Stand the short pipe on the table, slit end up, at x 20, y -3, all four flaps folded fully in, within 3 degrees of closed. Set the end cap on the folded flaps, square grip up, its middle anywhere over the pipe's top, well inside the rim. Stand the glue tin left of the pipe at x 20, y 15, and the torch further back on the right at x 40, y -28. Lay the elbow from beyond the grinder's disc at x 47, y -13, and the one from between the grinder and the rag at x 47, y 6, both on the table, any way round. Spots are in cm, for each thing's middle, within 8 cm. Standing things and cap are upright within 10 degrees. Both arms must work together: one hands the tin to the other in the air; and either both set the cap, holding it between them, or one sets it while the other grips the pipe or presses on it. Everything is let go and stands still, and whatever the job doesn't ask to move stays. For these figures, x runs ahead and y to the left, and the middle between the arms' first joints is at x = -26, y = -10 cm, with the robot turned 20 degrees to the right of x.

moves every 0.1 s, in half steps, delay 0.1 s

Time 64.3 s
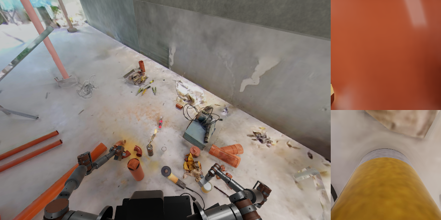C546 R593848342499600501584500554072e652757293 L382858414507596525486526404070e362742335

L502512501
hold
hold
hold
hold
R505500491500500500514
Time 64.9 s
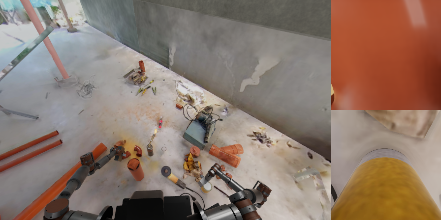C546 R593848342499600501584500554072e652757293 L382860414508596525486526404070e365743335

R511500484
R510500488
R503500497
hold
hold
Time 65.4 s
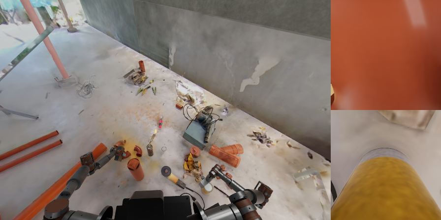C546 R594849340500600501584500554073e653756292 L382860414508596525486526404070e365743335

R500500500500500500460
R500500500500500500460
R500500500500500500460
hold
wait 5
R507500491500500500514
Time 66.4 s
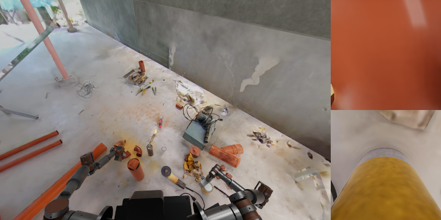C546 R594849340500600501584500554073e653756292 L382860414508596525486526404070e365743335

R511500482
R508500488
hold
hold
hold
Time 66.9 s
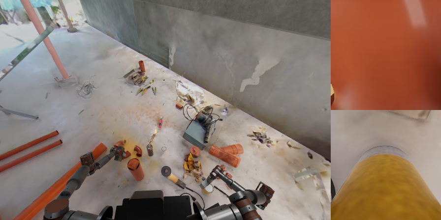C546 R596849338500600501584500554076e655755290 L382860414508596525486526404070e365743335

R500500500500500500460
hold
hold
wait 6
R500496500
R500494500
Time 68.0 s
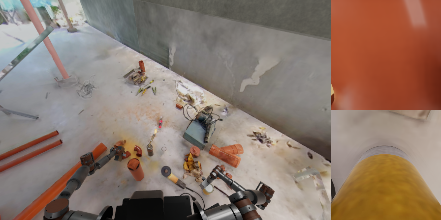C546 R596849337500600501584499554076e655755291 L382860414508596525486526404070e365743335

R499492502
R500490500
R499484502
R499482502
R499490502
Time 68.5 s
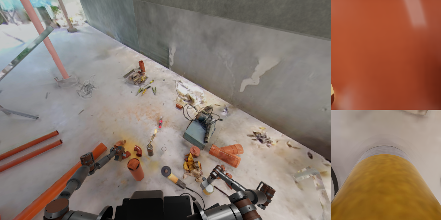C546 R596846337500600500584500554076e656754291 L382860414508596525486526404070e365743335

hold
hold
hold
R496480505507500504490 L500500500500500500514
R493458510514500510490
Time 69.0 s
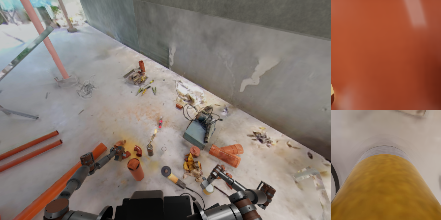C546 R596843337499600503584500554076e657752291 L382860414508596525486526404070e363742335

R492450514516500511490 L500478494
R489446518516502509490 L502454486
R478446533513506506490 L501430484
R467444551509508505490 L490416485
R456446566507512504490 L509420455504496485500
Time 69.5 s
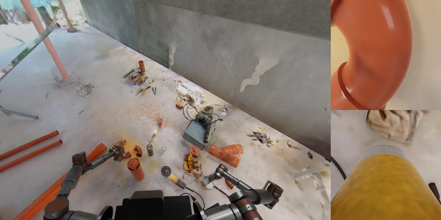C546 R591829345492598516586499550076e660748293 L384847409509597524487525404074e346737331

R450448573505514504490 L530428425508494465500
R443450575503516503490 L532458397507492452500e375464429
R441452577503518503490 L546486376508490442500e395482416
R430456571503524503490 L537494369504490441500
R422460569503528503490 L543496365502492440500
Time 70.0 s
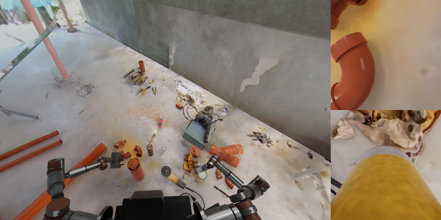C546 R577816364494598519594499533076e644757306 L396835383550580534510534407073e320728319

R413468563502532501490 L539504384500492450500
R445482534502520501490 L519502420496498470500
R437484530501520502490 L523500405496502462500e518490532
R420488542500538500490e390516543 L548486389499500444500
R396486545501546502490e365512543 L546500361494502442500
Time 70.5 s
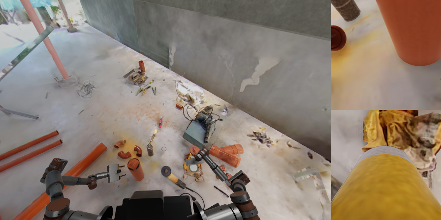C546 R558811377500598521600499504076e618763317 L406832356579549537529524407073e319728316

R395492534499546502490 L550498362492504440500
R392492529499546502490 L553500365492508441500
R392496513500546500490 L571502396491508452500e577600470
R390498500502546501490 L595498423493508459500e588590477
R391500479502542501490 L604500463494506476500
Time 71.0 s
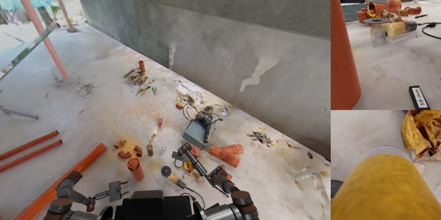C546 R530811382509598519591500459076e583764322 L423830326595505531531503405073e332750309

R398502465500538500490 L602506500496502491500
R408504451500534500490 L587498516
R413506440499528502490 L569498520
R419508435499526502490 L537498510
R422508432500526500490 L508498500
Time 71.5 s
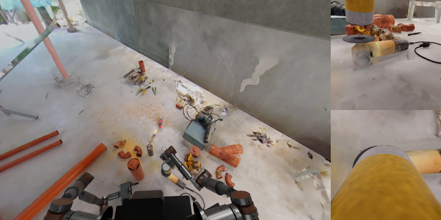C546 R507812369515598515572500431076e558761316 L444830327596500529529499404073e345759309

R426516433500522500490
R429522434498518501490e456484479
R437534438497510503490e472488488
R443542444497504503490
R451550446496504505490
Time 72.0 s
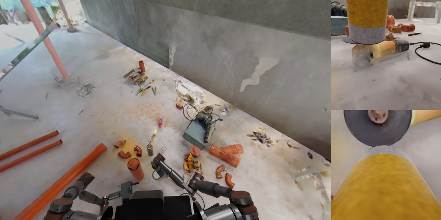C546 R489820352516598512561500421076e546758309 L444830327596500529529499404073e345759309

R454554449496500505490
R468552460491498510490e503502503
R479548473485500515490e522508517
R492540491487500515490
R500532500489500518490
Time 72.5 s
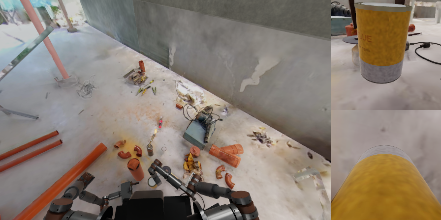C546 R481833344505600504561500421076e546758306 L444830327596500529529499404073e345759309

R501518498493500510490
R504506499e507500510
Re503496511
hold
hold
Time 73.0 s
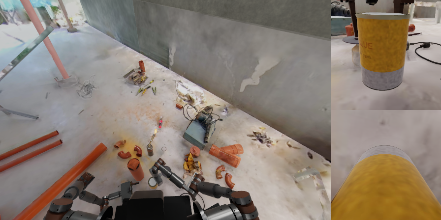C546 R481835344500600500561500421076e549760307 L444830327596500529529499404073e346759309

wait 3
L524502511
L546504519
L562504524
L570504526
L567504527
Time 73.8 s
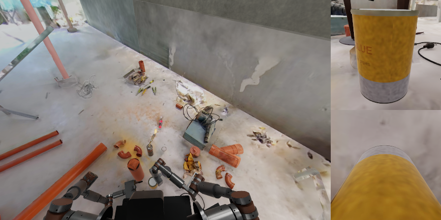C546 R481835344500600500561500421076e549760307 L455832332596501529529499404073e353761310

L563504526
L543502516
L527498508
L520498504
L517500505
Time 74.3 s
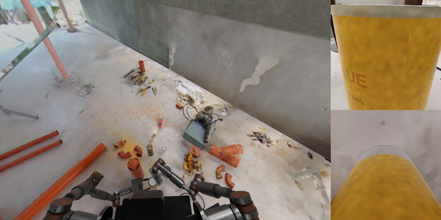C546 R481835344500600500561500421076e549760307 L466833336596501529529499404073e362763311

L510500503e514498508
Le508496509
hold
hold
hold
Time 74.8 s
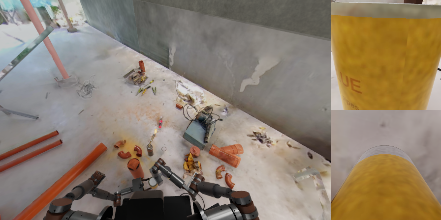C546 R481835344501600501561500421076e549760307 L467833336596501529529499404073e364763312

L502500501500500500493
L501500502500500500493
L499500502500500500494
L500500500500500500504
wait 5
L500498500500500500490
hold
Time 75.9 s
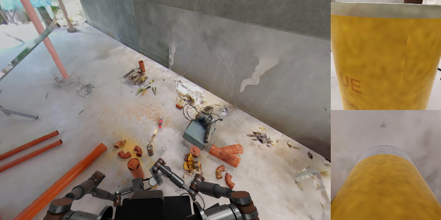C546 R481835344501600501561500421076e549760307 L467833336596501529529499404073e364763312

hold
hold
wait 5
L503500503502500501514
L507500504
L505500504
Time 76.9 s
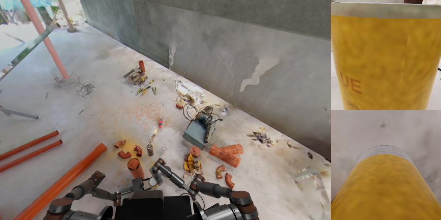C546 R482835344501600501561500421076e549760307 L468833336596501529529500404074e364763312

hold
hold
hold
L500500500500500500460
L502498501500500500460
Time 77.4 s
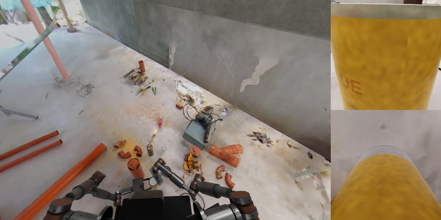C546 R482836344501600501561500421076e549760308 L468833337596501529529500404074e364763312

L501498502500500500460
hold
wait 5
L506498502501498498509
L510498503
L506500502
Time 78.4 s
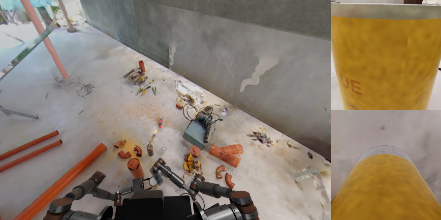C546 R482836345501600501561500421076e550760308 L469833337596501529529500404077e365764312

hold
hold
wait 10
L499498502500500500490
L499500502
L502500501
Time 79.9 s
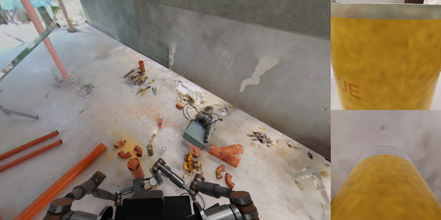C546 R482836345501600501561500421076e550760308 L469833337596501529529500404077e365764312

hold
hold
L500496500
L498492499
L498494501
hold
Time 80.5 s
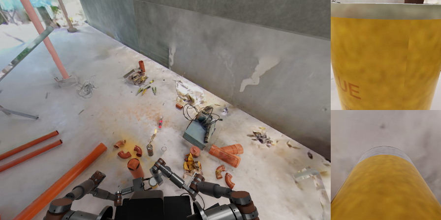C546 R482835344501600501561500421076e549760308 L468833337596501529529500404077e364763312

hold
hold
R505500504498500499507
R512500508
R517486513
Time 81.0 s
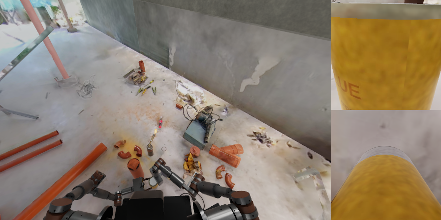C546 R482835345500600500561500421076e551760309 L469833337596501530530500404077e364763313

R522476517e528502525
R522442519e530498534
R524414519
R547422540508490502500 L481500495495500511490
R575440559512480501500 L458500486491500523490
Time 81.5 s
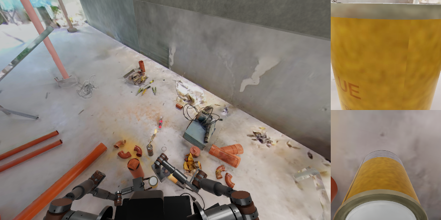C546 R487820349499600500563501422073e557760315 L469833337596503529529500404077e362762313

R599472574515474500500 L446492485493500525490
R611496584515470498500 L439496489492500527490
R615502585518468497500 L427498485494500521490
R620504584518468497500 L424496482496500515490
R622504583516470494500 L419502479497500510490
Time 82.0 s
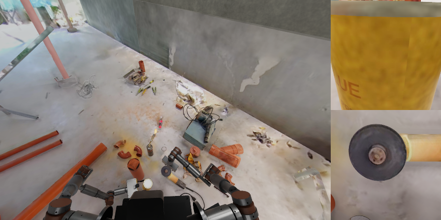C546 R517815371497599515584511446073e585762325 L451833331592527528529499404077e341750318

R622502583516470494500 L415504478
R618500582517468492500 L412506479499494502490e463480491
R620502582517470492500e601484504 L412506481499488502490e463482485
R622502583517470490500e597482496 L420508490499480504490
R620500582517472490500 L429508501499474504490
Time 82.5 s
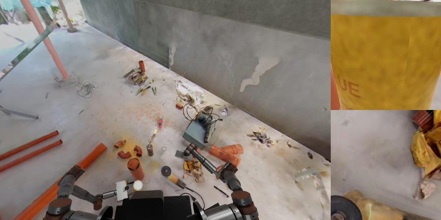C546 R547814394495595530597512477073e614757329 L429833328588529536538500408077e330745314

R618500582515472490500 L440508508498470501490
R619500580516470488500 L451508511499470502490
R619500578518472488500 L459506511499470502490
R614502574516472488500 L463506512499470502490
R591500559513480489500e543482489 L465506515500470500490
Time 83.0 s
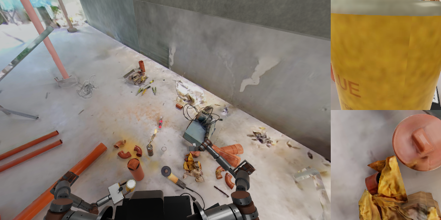C546 R576814415492590544600504508073e634749328 L416834331574531560563500422077e324747304

R567500542509488490500e524492490 L465506515500470500490
R530502519503494497500 L465506513500470500490
R507500504 L467506513501470498490
L467506513501472498490
L467506513502472499490
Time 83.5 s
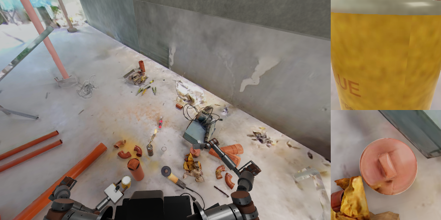C546 R585814421493588547599500513073e640746327 L405835337553529579583501444077e324752296

L467506513502470499490
L467506513502470499490
L466506515502470499490
L467506513502472499490
L467508513505472497490
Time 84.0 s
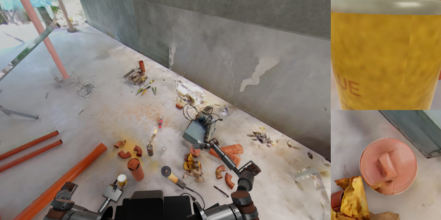C546 R585814421493588547599500513073e640746327 L395837341529526592595501470077e329758289

L467510513507472498490
L473516509509480496490
L480524505511488497490
L487524501511494499490
L494518500509498498490
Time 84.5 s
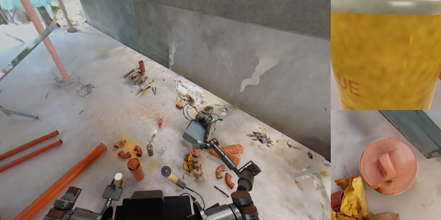C546 R585814421493588547599500514073e640746327 L388841344513517598599500487077e336765284

L494516498508500500490e528516498
L494516500508500500490
L500510500
hold
hold
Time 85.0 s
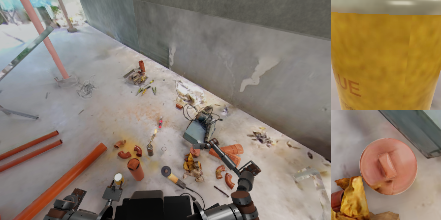C546 R585814421493588547599500514073e640746327 L387844344513512598599500487077e342768282

hold
R501520502502490501490 L498500493500502500507
R500542506504478501490 L498500485
R502562507504472501478 L496502476
R504574507506466502480 L495502467
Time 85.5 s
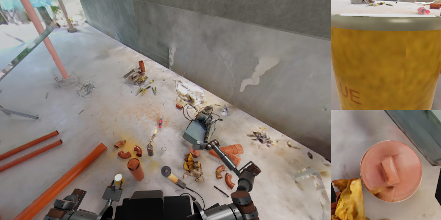C546 R585821423486586548596500528051e640748325 L388843343513510599599500486075e341768281

R504576507506466502493 L496500463
R508576509508468502500 L496498463
R505562505504480501500 L496496470
R501548502499494502500 L498496479
R495534505 L499498489
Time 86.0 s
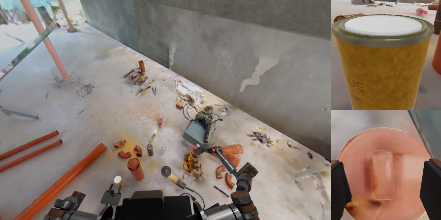C546 R586839425473584547586499551044e636751324 L387842335514510599599499486074e341769278

R493526504
R496526505
R495526505
R498516501
hold
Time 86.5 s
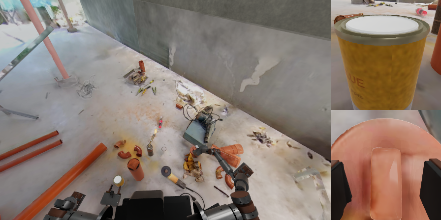C546 R585846426473584547586500551044e631754324 L387842334514510599599499486074e340769278

hold
hold
R500500500500500500460 L500502500
R500500500500500500460 L500506500
R500500500500500500477 L500508500
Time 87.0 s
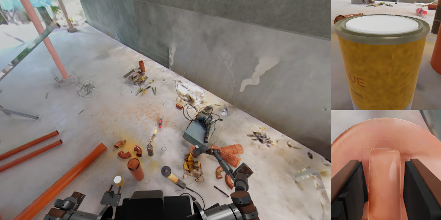C546 R585846426473584547586500551022e631754324 L387842334514510599599500486074e341769277

R500500500500500500479 L500508500
R500500500500500500479 L500504500
R500500500500500500479
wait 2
L500502494
L500502485
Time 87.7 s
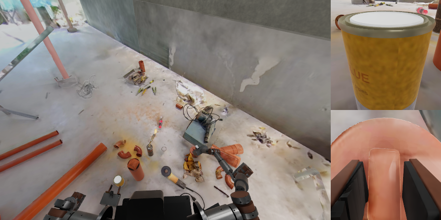C546 R585846426473584547586500551022e631754324 L386843333514510598599500486074e341769277

L496500476
L495500467
L496500463
L496498463
L496496472
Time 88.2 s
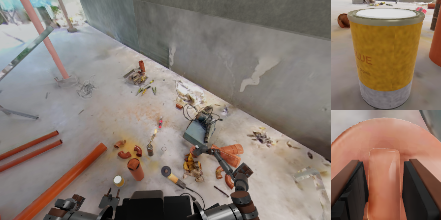C546 R585846426473584547586500551022e631754324 L385843326513510599599500486074e341769273

L498494479
L499496489
hold
hold
hold
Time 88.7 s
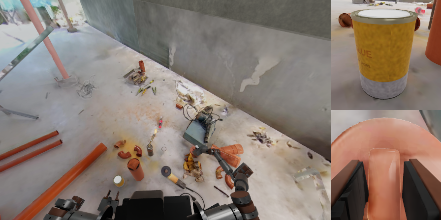C546 R585846426473584547586500551022e631754324 L385842323514511599599499486074e339768272

L498476491
L497452482
L497432480500502500500
L497416480500506500500
L499402504500522500500
L503392526499536498500
